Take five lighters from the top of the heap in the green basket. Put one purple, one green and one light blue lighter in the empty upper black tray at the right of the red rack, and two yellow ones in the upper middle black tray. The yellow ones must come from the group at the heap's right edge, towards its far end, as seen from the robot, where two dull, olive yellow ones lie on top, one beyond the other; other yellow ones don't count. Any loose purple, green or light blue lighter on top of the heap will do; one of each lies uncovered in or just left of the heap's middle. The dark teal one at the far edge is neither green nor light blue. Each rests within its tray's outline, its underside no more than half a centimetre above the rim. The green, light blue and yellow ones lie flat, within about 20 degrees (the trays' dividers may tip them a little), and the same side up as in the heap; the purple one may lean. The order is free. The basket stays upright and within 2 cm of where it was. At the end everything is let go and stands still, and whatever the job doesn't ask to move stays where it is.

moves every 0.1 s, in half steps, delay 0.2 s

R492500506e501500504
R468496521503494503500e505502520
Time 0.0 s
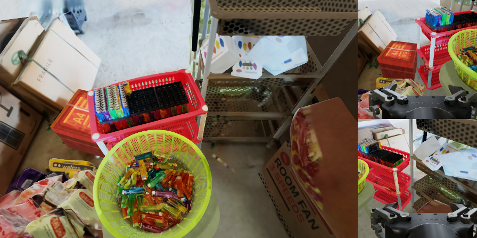C556 R640624341442558557569499572104e662618219 L395667264507559581600500492104e444631130

R432492543507486506500e509504539
R394488560508482508500e512504561
R361482568508476510500e511504579
R328476568509472513500e509500595
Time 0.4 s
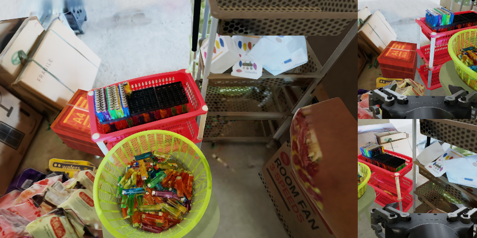C556 R631623348437554556565498576104e663618224 L395667264507559581600500492104e444631130

R299470563509470515500e504494608
R274468547507466514500e497488619
R254468527503464513500e488478631
R242470502500464510500e477468634
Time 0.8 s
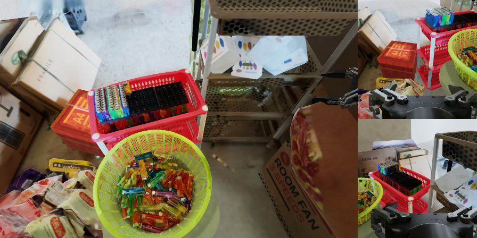C556 R594617362422544545550499587104e664618244 L395667264507559581600500492104e444631130

R235478471496466507500e465456633
R239492441493466502500e451446630
R252512413491468496500e438432625
R271532391488472489500e424422613
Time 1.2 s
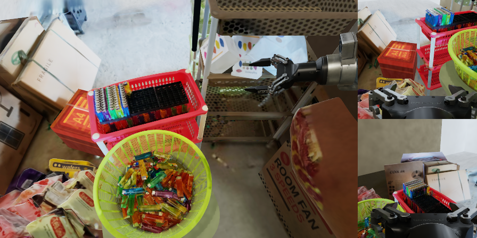C556 R533611360410538522525504597104e656608275 L395667264507559581600500492104e444631130

R301558374486476480500e413414602
R334584366486480472500e404408587
R371606365488484466500e396404571
R410624372491488461500e392402553
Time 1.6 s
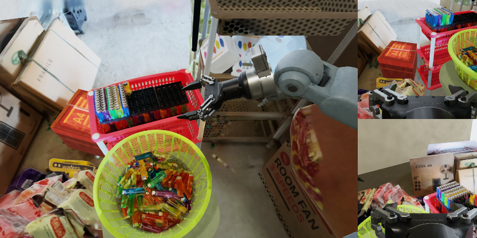C556 R490621337413549503510512599104e639591296 L395667264507559581600500492104e444631130

R448634386497494456500e390406536
R485638403501498453500e394412521
R516634419503500453500e397418507
R540622440505502454500e406428497
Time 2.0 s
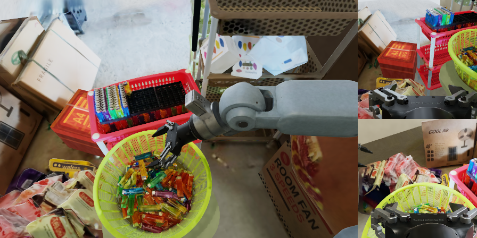C556 R476648315432573498510513599104e617573306 L395667264507559581600500492104e444631130

R553604460508504459500e416438491
R558586473509504465500e427450486
R556566483507504471500e442460485
R543546492508504477500e455472489
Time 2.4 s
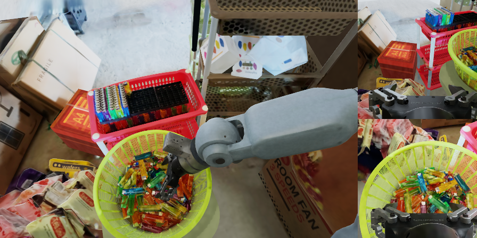C556 R486671305457590503516504599104e600560305 L395667264507559581600500492104e444631130

R528526497505502487500e475484494
R511510497e493494496
R504502499
hold
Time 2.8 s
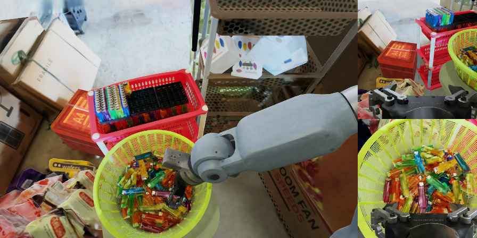C556 R491677304467594507518499598104e593555304 L395667264507559581600500492104e444631130

hold
hold
R498512500500500500460
R494526500500498500460
R489544501498496500460e451494504
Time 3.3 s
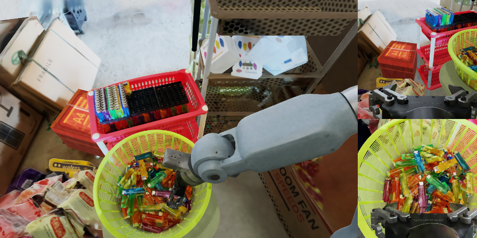C556 R491677304466594508518499598094e591555304 L395667264507559581600500492104e444631130

R486552505500496500463e441496506
R489554510502496499475
R486554507500496498487
R484554504
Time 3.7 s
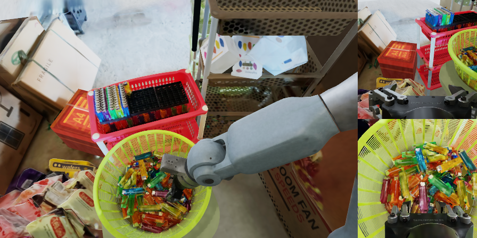C556 R489687305466594506515499599041e583556306 L395667264507559581600500492104e444631130

R482552506500496500500
R487546503
R489538503
R491526502500498500500e497532522
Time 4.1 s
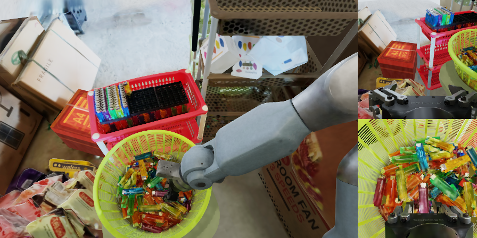C556 R486697305467594505513499599038e576563312 L395667264507559581600500492104e444631130

R493516502e505530520
R494506500500498502473
R496502501500498502473
R498500501500500500482
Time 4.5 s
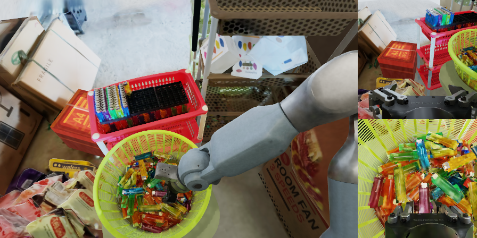C556 R485701305467594505511499599030e575567315 L395667264507559581600500492104e444631130

R498500501500500500491
R498500501500500500491
R498500501500500500491
hold
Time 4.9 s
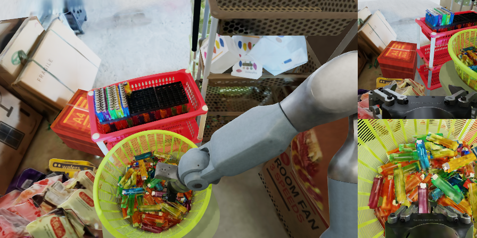C556 R484701306466594505511499599020e575568315 L395667264507559581600500492104e444631130

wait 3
R500482500
R500466502502498500490
R498434524504496501490
R502414540504496501490
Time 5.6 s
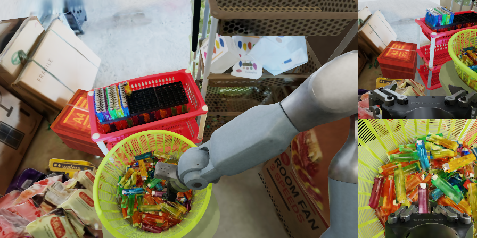C556 R484698306467594505511498599020e577565313 L395667264507559581600500492104e444631130

R498402584510496502490
R500406607510494502490e527442451
R501418630510496502490e507450454
R507430644510496500490
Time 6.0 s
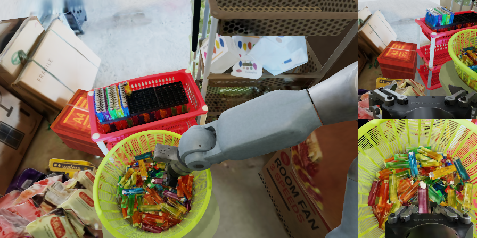C556 R485681317466594505506497600020e584558308 L395667264507559581600500492104e444631130

R508446648510498500490
R506452650510498500490e475490494
R508464648508498500490e459496500
R510466657510496500490
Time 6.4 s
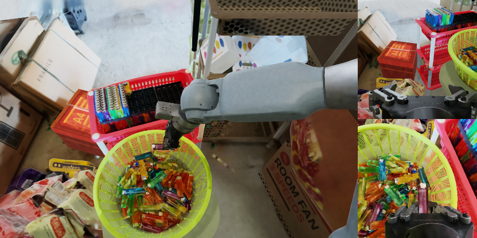C556 R486670345466594508501492600020e583554304 L395667264507559581600500492104e444631130

R510476657510496502490
R509484655508498500490
R509492653508498500490
R509496653510496500490
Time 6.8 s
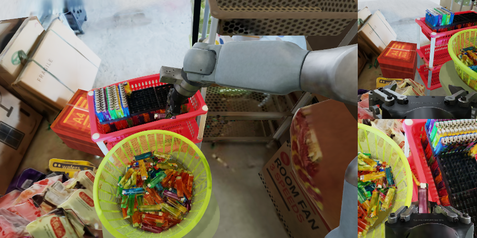C556 R488665374465593511497487599020e576559309 L395667264507559581600500492104e444631130

R513506639508498500490
R510512626508498500490
R509520605508498500490
R508526593506498500490e470592536
